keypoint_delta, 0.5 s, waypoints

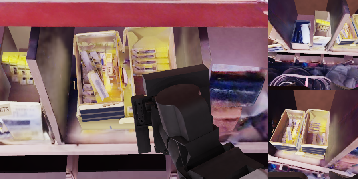R 63 627 321, -15 58 80, 98 -2 20, 74. L -258 516 163, -5 69 73, 100 0 7, 73. Camera 829, 1 84 54, 100 -1 0

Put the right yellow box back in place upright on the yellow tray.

R524476471493499493482501501 L500500500505500500496500500
